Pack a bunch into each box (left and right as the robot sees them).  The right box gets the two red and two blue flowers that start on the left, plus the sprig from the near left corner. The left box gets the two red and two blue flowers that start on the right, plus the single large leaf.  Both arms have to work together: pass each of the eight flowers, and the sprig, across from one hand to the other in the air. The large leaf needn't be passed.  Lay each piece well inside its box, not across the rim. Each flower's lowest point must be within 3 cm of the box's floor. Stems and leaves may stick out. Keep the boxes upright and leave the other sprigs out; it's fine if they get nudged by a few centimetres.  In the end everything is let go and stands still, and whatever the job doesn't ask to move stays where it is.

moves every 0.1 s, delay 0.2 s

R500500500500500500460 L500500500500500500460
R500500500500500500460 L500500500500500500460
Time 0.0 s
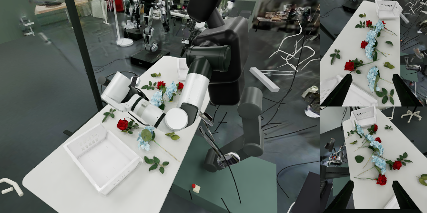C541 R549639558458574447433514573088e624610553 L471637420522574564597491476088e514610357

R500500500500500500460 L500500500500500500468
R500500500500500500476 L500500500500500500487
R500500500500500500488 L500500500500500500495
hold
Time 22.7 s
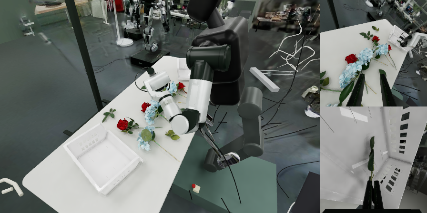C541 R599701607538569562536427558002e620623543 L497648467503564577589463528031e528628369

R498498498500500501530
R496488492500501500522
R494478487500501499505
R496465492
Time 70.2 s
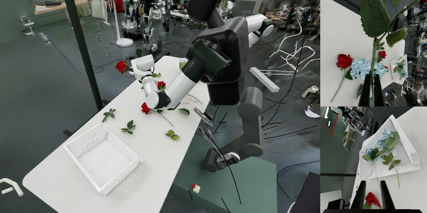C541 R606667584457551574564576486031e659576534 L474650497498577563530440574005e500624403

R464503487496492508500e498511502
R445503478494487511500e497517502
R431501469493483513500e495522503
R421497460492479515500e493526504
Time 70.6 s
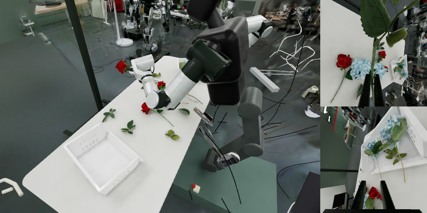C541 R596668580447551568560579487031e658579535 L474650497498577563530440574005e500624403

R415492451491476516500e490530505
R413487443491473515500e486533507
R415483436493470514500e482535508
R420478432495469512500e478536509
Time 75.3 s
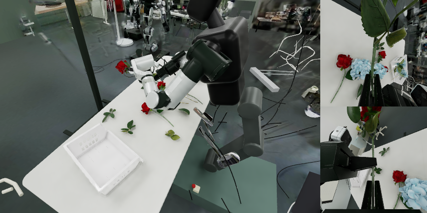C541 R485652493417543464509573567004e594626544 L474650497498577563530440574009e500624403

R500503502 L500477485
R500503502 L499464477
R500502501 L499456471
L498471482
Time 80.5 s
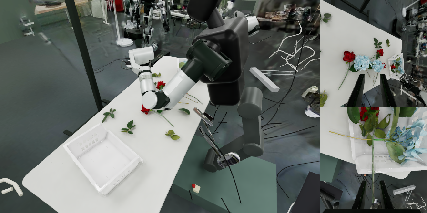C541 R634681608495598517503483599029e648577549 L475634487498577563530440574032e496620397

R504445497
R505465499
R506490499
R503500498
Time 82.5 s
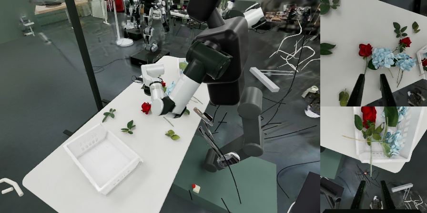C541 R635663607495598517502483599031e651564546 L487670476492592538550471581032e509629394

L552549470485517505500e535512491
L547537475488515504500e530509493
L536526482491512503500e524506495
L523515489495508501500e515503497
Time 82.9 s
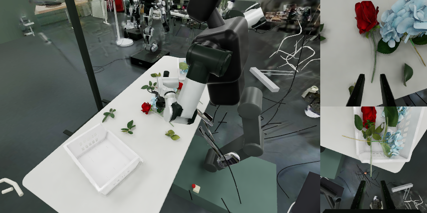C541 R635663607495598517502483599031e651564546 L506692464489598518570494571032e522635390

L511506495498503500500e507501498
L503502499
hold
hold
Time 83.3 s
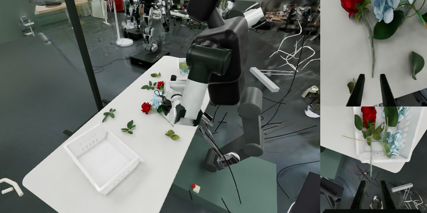C541 R635663607495598517502483599031e651564546 L513697460489598513577500564032e528636389

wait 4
L500507501e500500501
L498521504e501501505
L497535507500501500500e502503509
L496543506e502503512
L497540502499502500500e501502511
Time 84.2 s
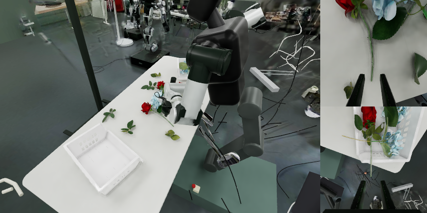C541 R635663607495598517502483599031e651564546 L513703461489598513576500564032e528637390

L498527500e500501507
L499511500e500501503
L499502501
hold
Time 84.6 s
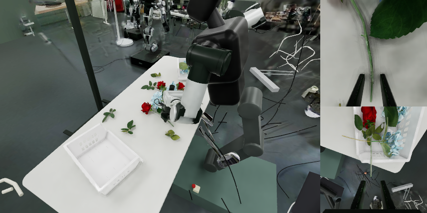C541 R635663607495598517502483599031e651564546 L513717462489599513578500563032e529638394

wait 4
L499501501
hold
L500502500
hold
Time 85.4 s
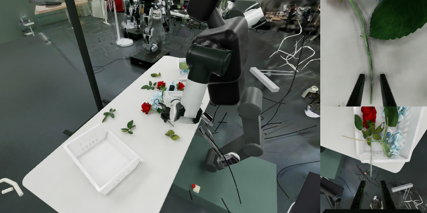C541 R635663607495598517502483599031e651564546 L512717462489599513578500563032e529638394

L500502500
L500502500
L500502500
L500502500
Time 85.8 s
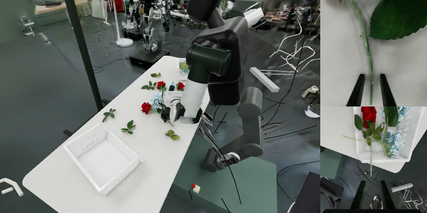C541 R635663607495598517502483599031e651564546 L512718462489599513578500563032e529638395

L500502500
L500502500e494499499
L500500500
L500500500
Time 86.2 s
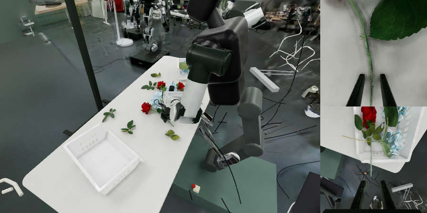C541 R635663607495598517502483599031e651564546 L512718463489599513578500563032e529638395

hold
hold
hold
L501501499500499500468
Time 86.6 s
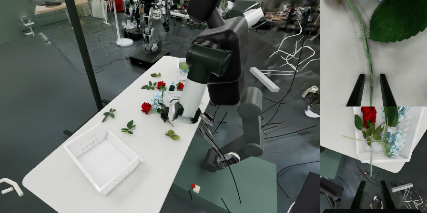C541 R635663607495598517502483599031e651564546 L512718463489598513578500563032e527638395

L500501499500500500468
L500500499500500500482
L501500499500500500495
L500500500500500500495
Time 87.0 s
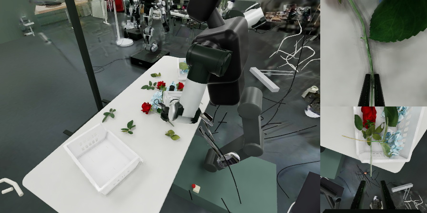C541 R635663607495598517502483599031e651564546 L512718463489598513578500563006e527638395

L500500500500500500496
L500494500
L500488500
L501476501
L500466501
L499453502
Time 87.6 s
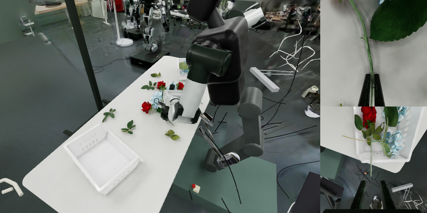C541 R635663607495598517502483599031e651564546 L512715463489599513578501563006e527637394

L499444502
L499465504
L498488505
L499498501
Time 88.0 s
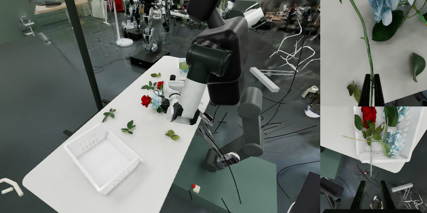C541 R635663607495598517502483599031e651564546 L512697462489599512578501563006e525636391

L500498501
L500498501
hold
hold
hold
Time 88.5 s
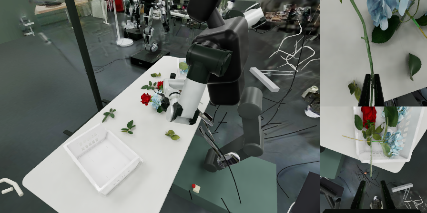C541 R635663607495598517502483599031e651564546 L512696463489599513578500563006e524636392

L494493512504496499496e496500505
L481473542513486496496e488499519
L468446577525476492496e479497536
L463420596532471487496e474493547
L468406593533474483496e474489549
L477409576529480483496e479488542
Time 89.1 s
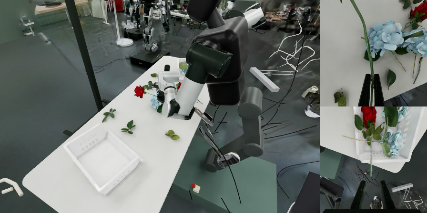C541 R635663607495598517502483599031e651564546 L504680484492594535558476578006e519635401

L487438546519488488496e488491527
L495475518508496495496e496496511
L499497503
hold
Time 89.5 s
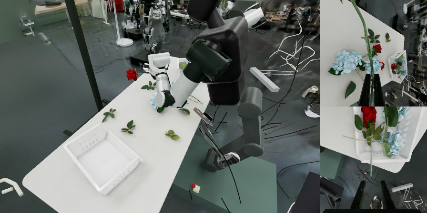C541 R635663607495598517502483599031e651564546 L496650509497577563531440574006e511631415

hold
hold
hold
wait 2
R494503498500500502500e500501500
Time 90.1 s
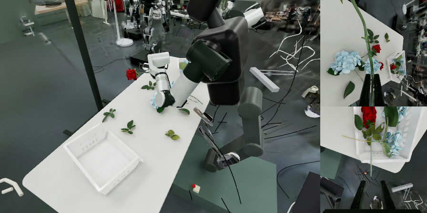C541 R635663607495598517502483599031e651564546 L496650510498577564530440574006e511631415

R475509492499499507500e500505501
R450517482496499514500e499511503
R425522472494499522500e498517504
R405521463493499527500e496522506
R391514453491500530500e494525507
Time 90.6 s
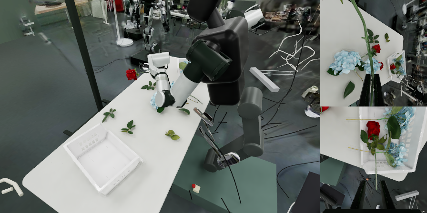C541 R621667602481597513504487599031e651567546 L496650510498577564530440574006e511631415

R383504444488502532500e491528508
R382493436485504532500e488530509
R386481431482505531500e485530511
R396471427480505528500e481529512
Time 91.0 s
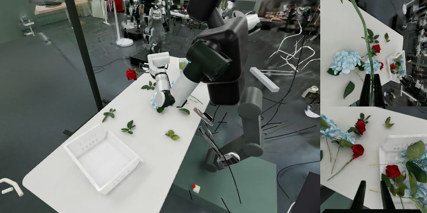C541 R578672581442581501510505599031e648577549 L496650510498577564530440574006e511631415

R410466425478505523500e479527512
R425464425476505517500e477525512
R440464427476504512500e475522512
R454467429478502507500e475519511
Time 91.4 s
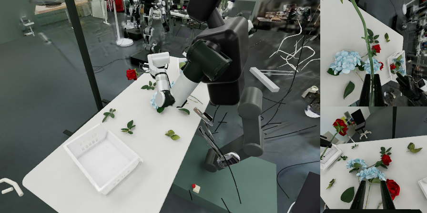C541 R539661551416554488512539591031e641588553 L496650510498577564530440574006e511631415

R468472434480499503500e475515511
R479476442483498500500e478512509
R488482453487498498500e481509507
R494487464491497498500e485506505
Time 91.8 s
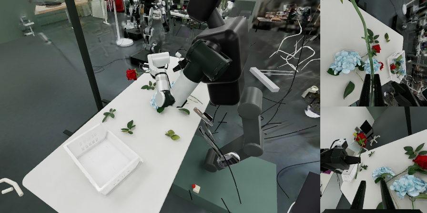C541 R523650524412542476511566574031e632595557 L496650510498577564530440574006e511631415

R497492479495498499500e491503503
R498496492e496501501
R499499498
hold
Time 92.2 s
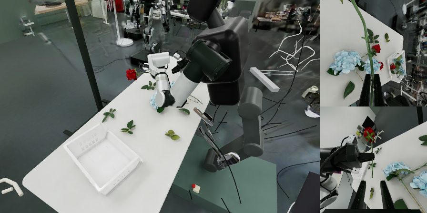C541 R521645511414541469511574566031e627597559 L496650510498577564530440574006e511631415

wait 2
R495502500e496504500
R484507498500501500500e486515500
R472513495e474525499
R464514487e464529497
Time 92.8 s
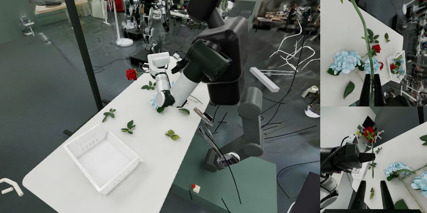C541 R519646511414541469512574566031e625599559 L496650510498577564530440574006e511631415

R465512483e463526497
R475506485500498501500e472516498
R489501493e488506499
R497500499
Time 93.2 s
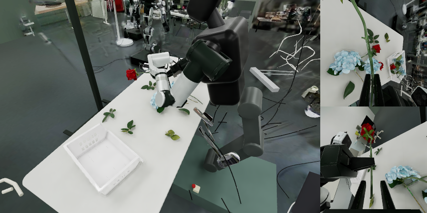C541 R507652506414541470512574566031e614608558 L496650510498577564530440574006e511631415

hold
hold
hold
R500500500500500500468
R500500500500500500468
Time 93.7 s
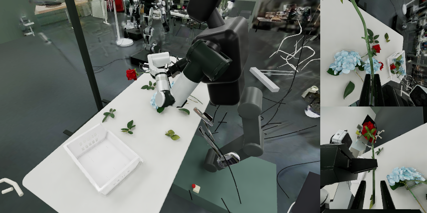C541 R505652505414541469511574566031e611610558 L496650510498577564530440574006e511631415

R500500500500500500482
hold
hold
hold
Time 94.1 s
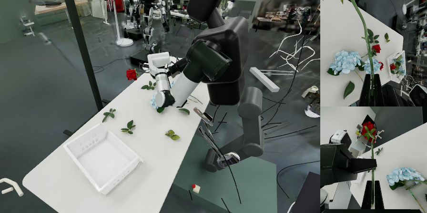C541 R505652505414541469511574566004e611610558 L496650510498577564530440574006e511631415

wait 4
L500499500500500500540
L500497499500500500540
L501487492500500500540
R500501502 L501475486500500500540e483491491
L499462479501500501539e476486488
L499454473500500502525
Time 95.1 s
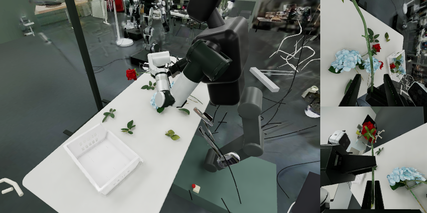C541 R505652505414541469511574566004e611610558 L497647507499577563529440574055e510631415

L498469483501500501509
L498488496
hold
hold
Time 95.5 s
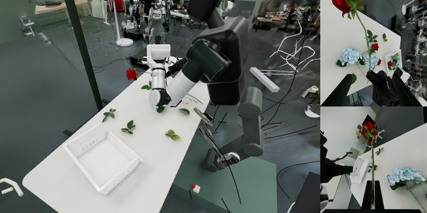C541 R505652505414541469511574566004e611610558 L497635500498577564530440574087e503627412

hold
R499501503501501501496e501501499
R497503513503501502496e504501499
R495506526506501504496e507500498
R494508540509503505496e510499498
R497511553513503506496e513497498
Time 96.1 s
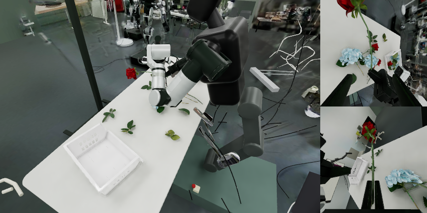C541 R504653509413539471510572569004e612610557 L496634500498577564530440574087e503627411

R501513564516503506496e516495498
R509515575519503504496e518494497
R518516583522502503496e520493497
R529517589523502501496e522492496
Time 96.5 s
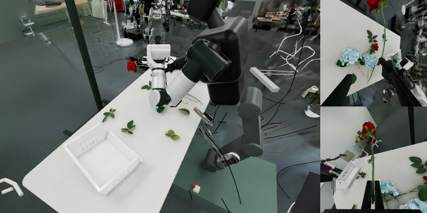C541 R503656531409536481506558581004e617608557 L496634500498577564530440574087e503627411

R541518592524502499496e523491496
R554516592524501496496e523489495
R567514589523500493496e523487495
R579511584523499490496e522485496
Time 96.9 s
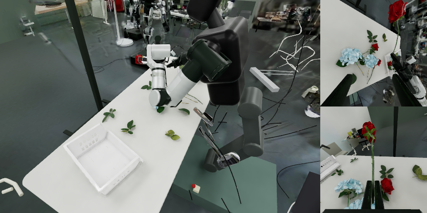C541 R515662567408538494505527596004e626605555 L496634500498577564530440574087e503627411

R588508577521499487496e521484495
R594503568519499486496e520483495
R598498558516499485496e519483495
R598494546512499485496e517483495
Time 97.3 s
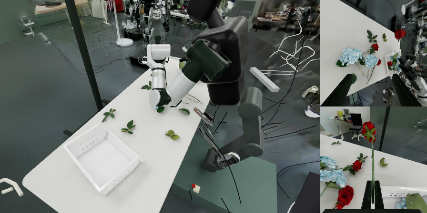C541 R547665601414550506503495600004e634599554 L496634500498577564530440574087e503627411

R594489535510499486496e515484496
R587487525507500487496e513484496
R578486517505500488496e511485496
R567486510503500490496e509487497
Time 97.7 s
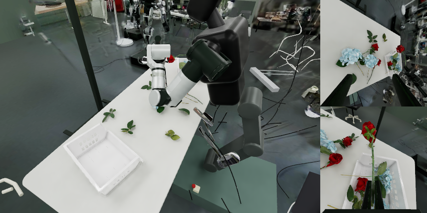C541 R585661618425565513498477597004e640593552 L496634500498577564530440574087e503627411

R553486505502501492496e507490497
R538489503502501494496e506492497
R523494501501500497496e503496499
R510499499e501498500
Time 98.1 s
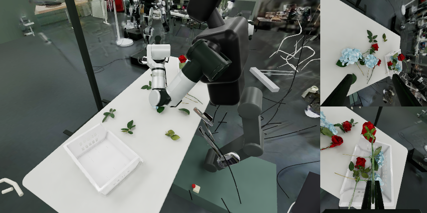C541 R609655622434573517495473596004e644588551 L496634500498577564530440574087e503627411

hold
hold
hold
hold
